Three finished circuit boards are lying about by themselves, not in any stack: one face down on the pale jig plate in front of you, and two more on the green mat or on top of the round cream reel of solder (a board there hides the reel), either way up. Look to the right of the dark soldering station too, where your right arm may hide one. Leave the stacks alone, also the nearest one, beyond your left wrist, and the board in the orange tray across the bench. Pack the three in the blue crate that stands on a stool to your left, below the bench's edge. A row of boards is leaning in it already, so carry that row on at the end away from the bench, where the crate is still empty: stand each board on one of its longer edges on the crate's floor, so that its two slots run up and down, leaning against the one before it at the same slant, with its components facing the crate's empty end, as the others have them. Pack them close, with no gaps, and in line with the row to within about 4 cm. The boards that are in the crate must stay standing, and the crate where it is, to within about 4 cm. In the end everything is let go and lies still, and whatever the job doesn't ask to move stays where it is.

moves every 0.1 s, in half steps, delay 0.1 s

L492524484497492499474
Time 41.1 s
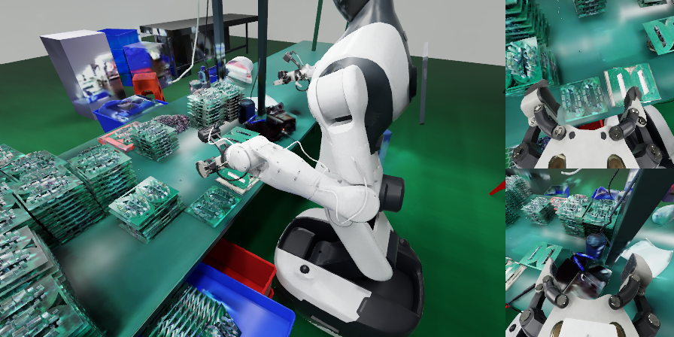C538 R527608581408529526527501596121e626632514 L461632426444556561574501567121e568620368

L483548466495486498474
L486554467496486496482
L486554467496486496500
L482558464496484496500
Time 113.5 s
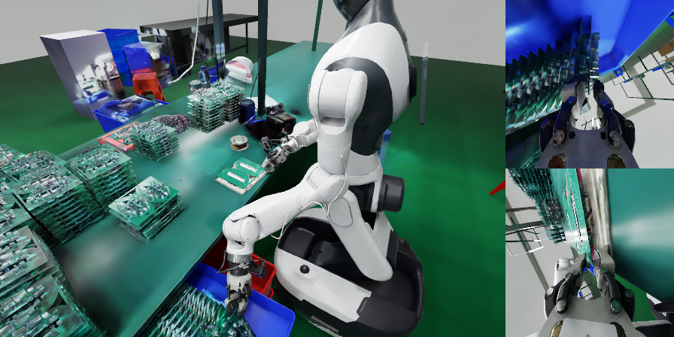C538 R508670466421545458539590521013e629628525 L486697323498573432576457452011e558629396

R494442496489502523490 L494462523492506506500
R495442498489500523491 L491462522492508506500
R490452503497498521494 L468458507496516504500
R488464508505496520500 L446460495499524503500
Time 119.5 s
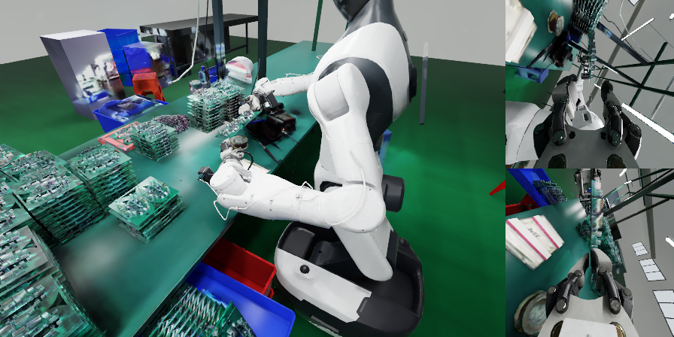C538 R487618497458512410450414512004e593601558 L478617434492511599450414505040e554601341

R502496495504496504497 L496498511498508505500
R502496495504496503497 L497500508499506503500
R502496495 L498500505
R502498495
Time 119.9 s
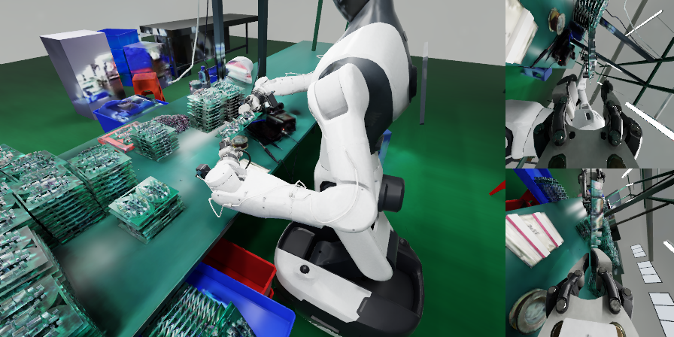C538 R487618497459513410452412509004e592600558 L477617435496512599452412509040e551601340

R504498494
R504498494
R503498496
hold
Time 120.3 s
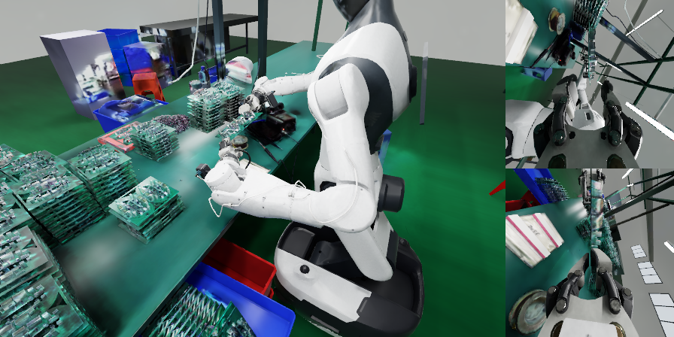C538 R488618497459514410452413508004e592600558 L477617436496512599453412509040e550601341

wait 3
L501500520
L504502540
L507500550
L506500544
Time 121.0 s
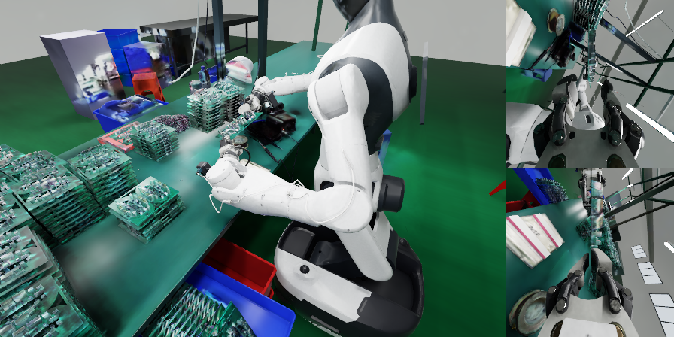C538 R488618496460513410452413508004e592600558 L477617440496512599453412509040e549602342

L503500534
L503500519
L502500517
L502500517
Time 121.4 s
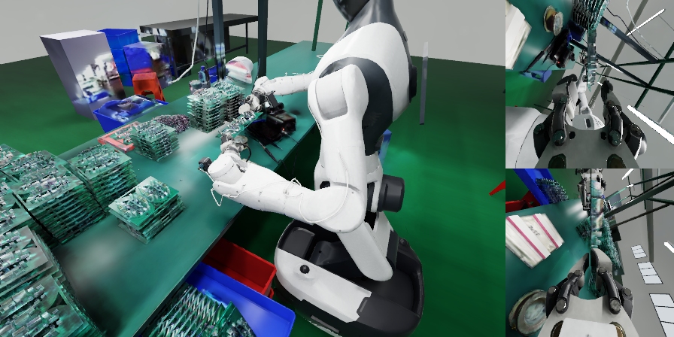C538 R488618496460513409452413508004e592600558 L478618446496512599453412509040e548604343

L502500517
L501500515
L500500513
L502500513
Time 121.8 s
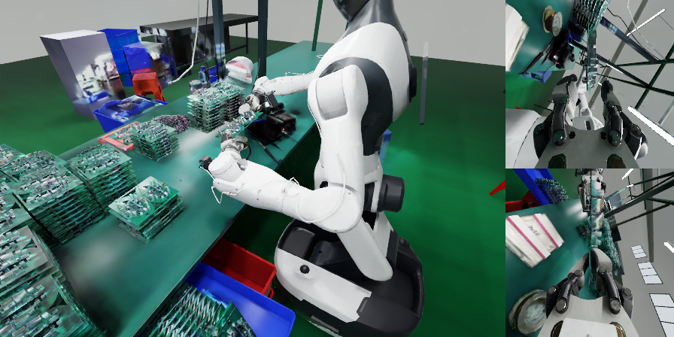C538 R488618496460513409452413508004e592600558 L478618449496512599453412509040e547605345

L502500513
L502500513
L501500506500502500460
L501498502500502500460
